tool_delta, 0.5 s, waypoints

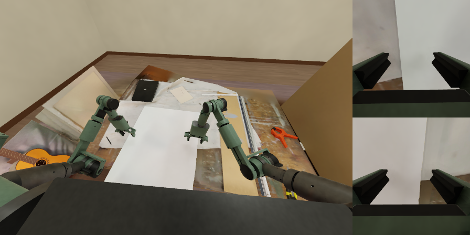R 102 735 414, -10 99 2, 98 10 -19, 75. L -367 735 468, 10 99 -2, 98 -10 -19, 75. Base. Head 5 50. Camera 778, -2 76 65, 100 3 0

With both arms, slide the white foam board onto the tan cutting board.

R501495504501500500500 L503503503499501500500 B500500500 E500500
